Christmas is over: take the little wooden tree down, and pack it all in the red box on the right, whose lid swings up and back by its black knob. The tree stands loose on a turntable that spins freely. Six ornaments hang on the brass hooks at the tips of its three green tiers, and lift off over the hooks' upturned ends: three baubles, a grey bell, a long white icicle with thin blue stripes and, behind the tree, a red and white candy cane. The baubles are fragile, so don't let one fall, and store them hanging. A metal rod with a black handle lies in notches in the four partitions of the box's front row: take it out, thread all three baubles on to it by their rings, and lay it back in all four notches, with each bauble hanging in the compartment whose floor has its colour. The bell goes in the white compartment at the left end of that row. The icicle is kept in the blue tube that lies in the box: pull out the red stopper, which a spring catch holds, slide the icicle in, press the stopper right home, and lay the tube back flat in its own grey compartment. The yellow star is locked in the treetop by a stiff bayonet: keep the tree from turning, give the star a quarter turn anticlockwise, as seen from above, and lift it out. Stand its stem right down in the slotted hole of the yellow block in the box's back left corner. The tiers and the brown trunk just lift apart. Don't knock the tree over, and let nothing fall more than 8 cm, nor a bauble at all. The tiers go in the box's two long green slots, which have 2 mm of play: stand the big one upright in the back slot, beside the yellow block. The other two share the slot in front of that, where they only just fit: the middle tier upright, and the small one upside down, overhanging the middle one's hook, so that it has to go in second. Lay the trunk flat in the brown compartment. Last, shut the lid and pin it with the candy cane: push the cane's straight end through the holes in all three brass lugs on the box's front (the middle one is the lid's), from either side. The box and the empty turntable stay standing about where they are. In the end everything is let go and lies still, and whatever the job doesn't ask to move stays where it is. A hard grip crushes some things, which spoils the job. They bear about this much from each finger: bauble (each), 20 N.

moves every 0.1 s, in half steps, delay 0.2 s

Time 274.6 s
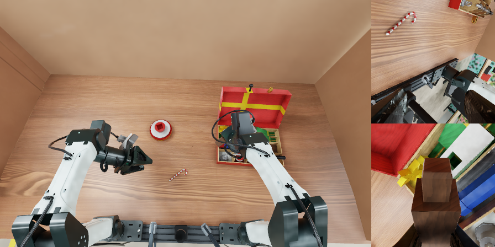C563 R547687330495591541549538422026 L461665295578562492562424520045

R589504487460544544490
R594502491464542542490
R606502494468540538490
R604506498470538534490
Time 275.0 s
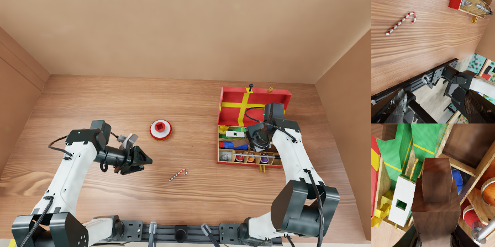C563 R566689326482597518519521404026 L461665295578562492562424520045

R596510503472534530490
R564522505479524523490
R542530508487516517490
R518532503495508510490
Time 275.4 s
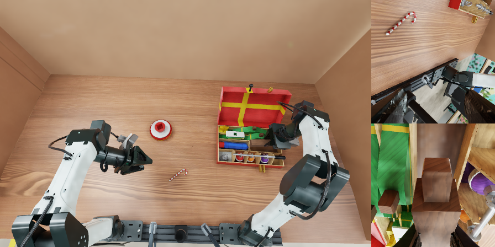C563 R585692325469595505495503400026 L461665295578562492562424520045

R506532502498504506490
R496518498
R494512492
R489510487496500504490
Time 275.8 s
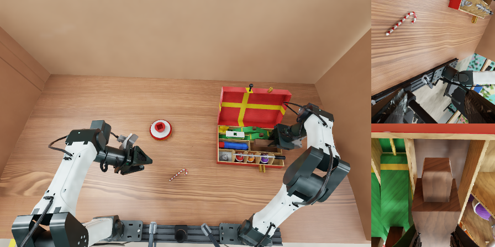C563 R588697327467594505492502400026 L461665295578562492562424520045

R491510486496500504490
R489510487494500504490
R491508486494500504490
R491506488
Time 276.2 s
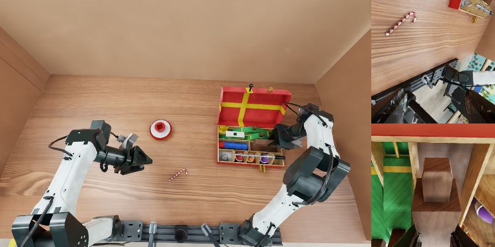C563 R588698327467594504491502400026 L461665295578562492562424520045

R494504494
R498502496
hold
hold
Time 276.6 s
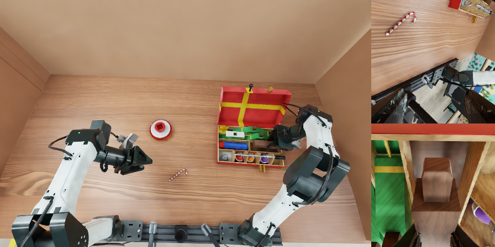C563 R587698326466594503491501400026 L461665295578562492562424520045

R496516498
R492528498
R492530498
R494526500
R496522502
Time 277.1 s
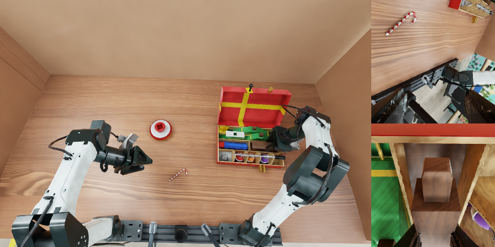C563 R587702325465594502491499400026 L461665295578562492562424520045

R496522502
R496520502
R496514502
R498514504
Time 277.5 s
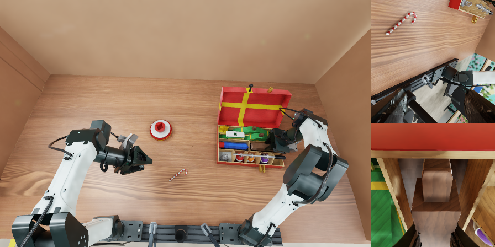C563 R586705324465594502491499400026 L461665295578562492562424520045

R498516504
R498518504
R498514502
R498506504
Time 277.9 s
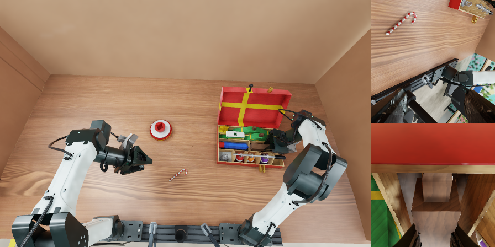C563 R586707324465594502491499400026 L461665295578562492562424520045

R498502504
R498502504
R498502504
R498502504
R500502504
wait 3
R500502502500500498514
R500502502500500498506
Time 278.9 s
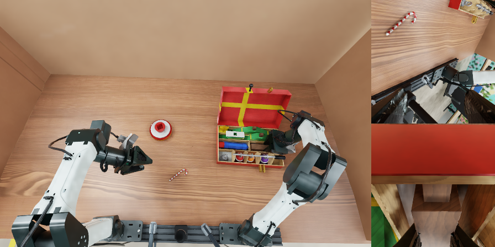C563 R586708325465594502491499400026 L461665295578562492562424520045

hold
R496500494
R496500494
R498500496
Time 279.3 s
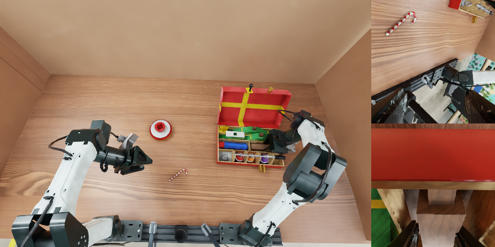C563 R587708325465594504491501400031 L461665295578562492562424520045

hold
R500462500 L496510498522510501500
R498426500 L492520496546522501500
R499396510506492494500 L487528491564532501495
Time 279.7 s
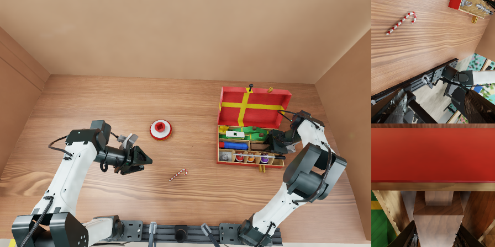C563 R586708325465594503491499400031 L461665295578562493562424519045

R501382526515486487500 L485528489572538502495
R501374546531466472500 L483530489574542504494
R497370562544448462500 L485530489576544504500
R490368569548434457505 L485530489578544504495
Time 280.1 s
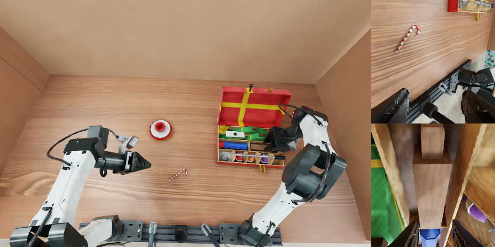C563 R584697326465594498496497400031 L459669294578563502562423484039

R488370569546428455505 L487530489578544504500
R486376573544426454505 L487526489580544504500
R482380575544426454500 L489526489580546502500
R482390571543426452500 L491524490582546502494
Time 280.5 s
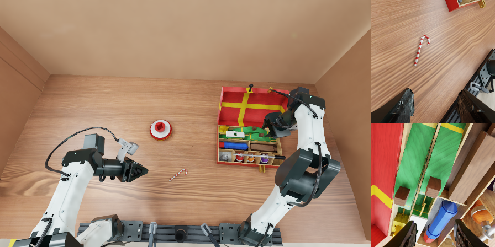C563 R579682338482598509531514406036 L456675293577562511557439445034

R482402567541426452500 L491524490582546502494
R482408565541426452500 L493522490582546502495
R482402571543424452500 L493522490582546502500
R478398573543424452500 L496518492572540500500
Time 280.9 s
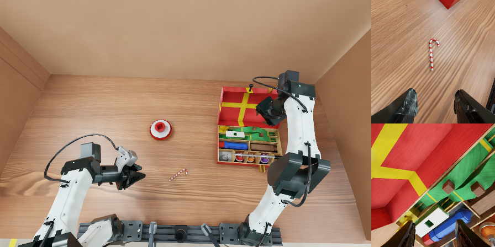C563 R573672349495597523566520428037 L454679291580558518544466417028

R474394578543424452500 L498516494562536499500
R472400576542428454500 L500510496542524498500
R472414574538430454500 L502506498528516498500
R477438559528442460500 L504502500516508497500
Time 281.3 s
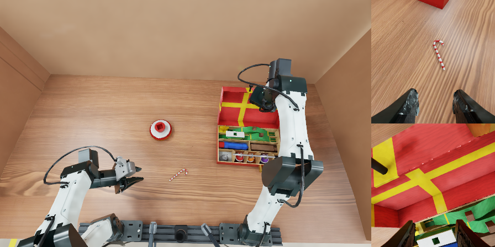C563 R568660362503590544591516461037 L453682290583552521528494404027

R483454549522452467500 L504504498508504498500
R494466530515468477500 L504504498
R501470518511480483500 L502504498
R505472512509490489500
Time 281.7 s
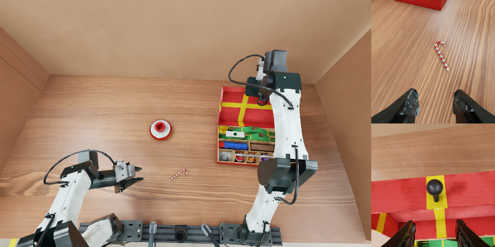C563 R564654370503584554599505486037 L453682291583551522525500403027

R505474510508494494500
R505474510508496494500
R502474508508496496500
R502482504506496496500
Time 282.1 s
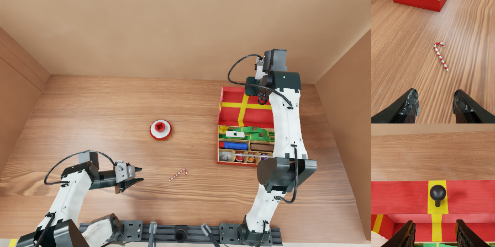C563 R564653371504583555599502490037 L453682290584550521525500403027

R502488502
R500490502
R500490502
R500496500
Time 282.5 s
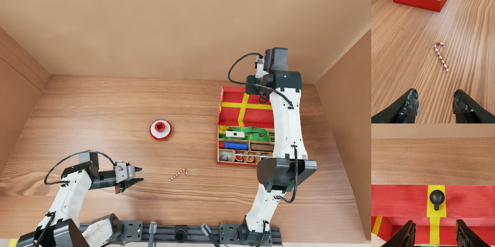C563 R564651371504582557600501492037 L453682291584550522525500403027

hold
hold
hold
hold
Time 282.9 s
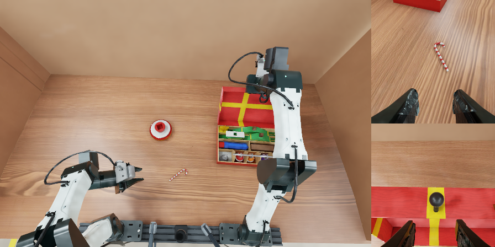C563 R564651372504582557600501492037 L453682291584550522525500403027

R507522518
R514544537500504500500
R514560541496502500492
R514572535492502500492
R513546521
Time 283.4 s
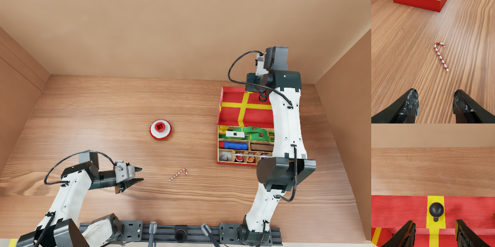C563 R564654376504581559600500492034 L453682291584550522525500403027

R513518509
R512508501
R512508501
R512508501
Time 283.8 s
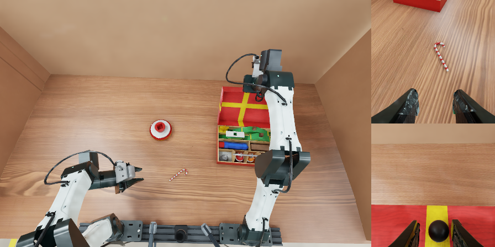C563 R564659378504582558600500492030 L453682291584550522525500403027

R510508501
R508508502
R506508502
R506506502
R504502502
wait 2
R500494500
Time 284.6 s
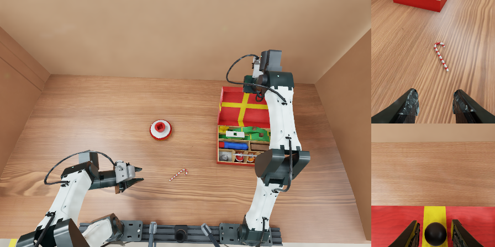C563 R565660378505582557600500491030 L453682291584550522525500403027

R500496500
hold
hold
R500498498500500500495
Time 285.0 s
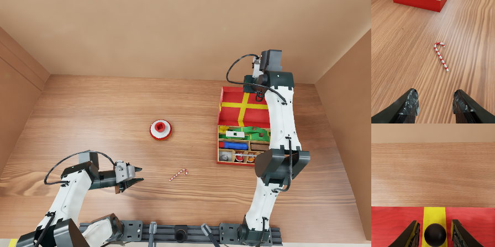C563 R565660379505582557600500491030 L453682291584550522525500403027

R500498498500500500495
R500498500500500500494
R500498500500500500494
R500498498500500500494
R500502498500500500494
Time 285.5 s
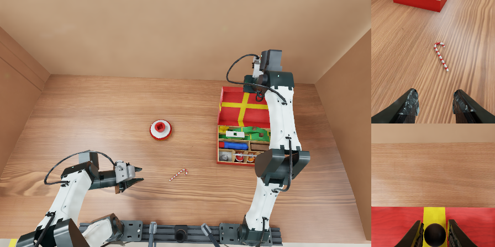C563 R565659379505582558600500491021 L453682291584550522525500403027

R500504498500500500494
R500504498498500500494
R500504498498500500495
R500502498500500500495
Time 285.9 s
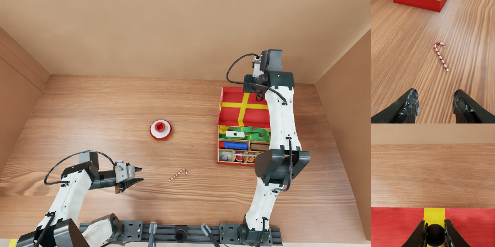C563 R565659379505582558600500491017 L453682291584550522525500403027

R495492482500500500507
R490484466
R489474439
R487466413
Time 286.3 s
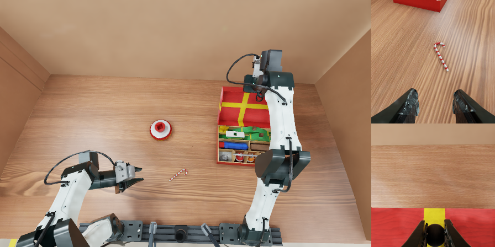C563 R565659379505581559600500491017 L453682291584550522525500403027

R489464414
R489472414
R491482410
R491484416
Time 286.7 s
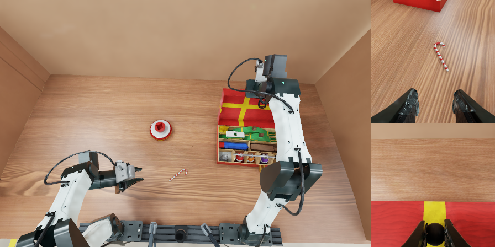C563 R564655368504580559600501492017 L453682291584550522525500403027

R491492412
R491496410
R491498416
R491506416
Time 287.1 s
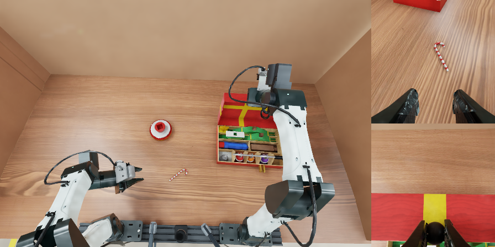C563 R563652355504580559600501492017 L453682291584550522525500403027

R491512414
R492514418
R492522418
R492528418
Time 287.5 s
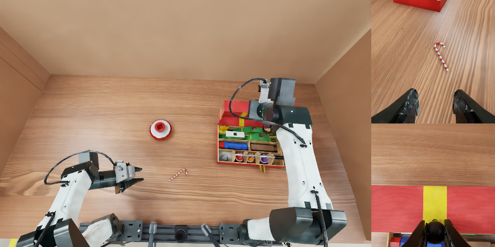C563 R562653343504581559600501492017 L453682291584550522525500403027

R492528422494502500500
R494536424494502500500
R496542424
R496542428494502500500
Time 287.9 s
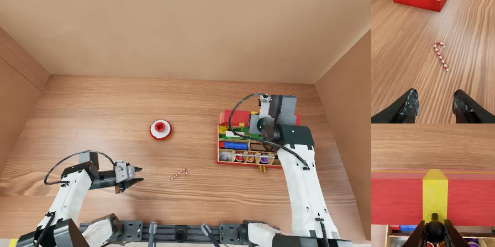C563 R561656332504580559600501492017 L453682291584550522525500403027

R492548430494502500500
R492554432
R493554436
R493562440494500500500
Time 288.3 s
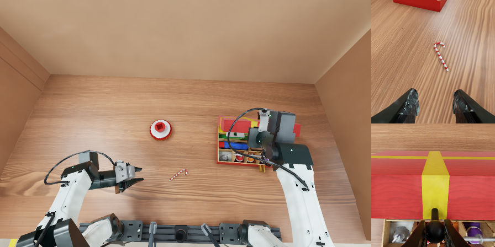C563 R560662321504580559600501492017 L453682291584550522525500403027

R493566442
R493566446492500500500
R493574448492500500500
R494578454
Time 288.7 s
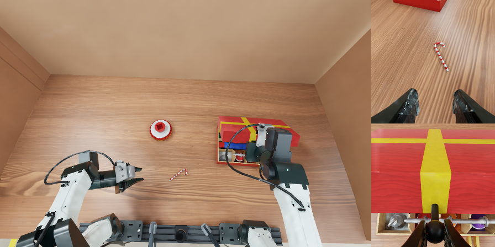C563 R559671312505581559600500491017 L453682291584550522525500403027

R494576458494500502500
R494584460492500502500
R494584466
R495572474
